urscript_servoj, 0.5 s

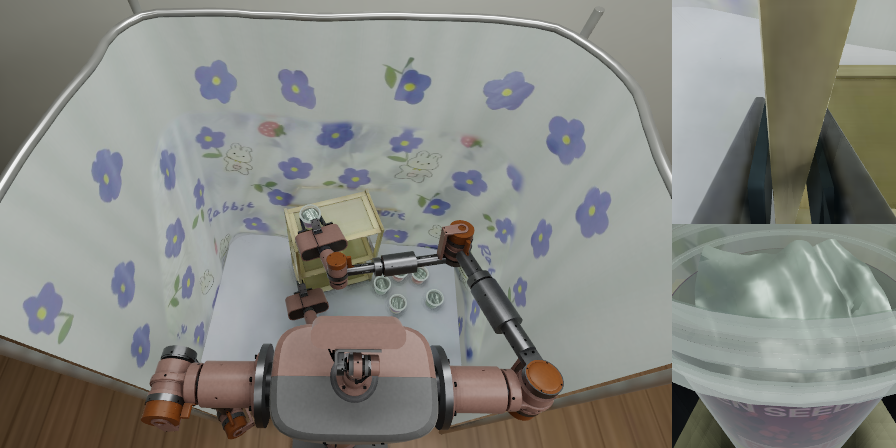R joints -14 105 -4 -83 7 79 88, 545 124 449, 88 32 -34, 34 -94 0, 56. L joints -78 -97 148 -84 76 75 -89, 446 174 134, 84 27 -47, 31 -95 0, 10. Camera -133 40 1549, 52 0 -86, 2 -100 1
servoj([-0.2427, 1.8385, -0.0671, -1.4433, 0.1146, 1.3751, 1.5350]) # right
rq_move(71) # right
servoj([-1.3652, -1.6895, 2.5772, -1.4598, 1.3305, 1.3018, -1.5568]) # left
rq_move(222) # left

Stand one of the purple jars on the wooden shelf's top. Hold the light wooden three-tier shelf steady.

servoj([-0.2559, 1.8390, -0.0645, -1.4341, 0.1036, 1.3689, 1.5331]) # right
rq_move(80) # right
rq_move(243) # left
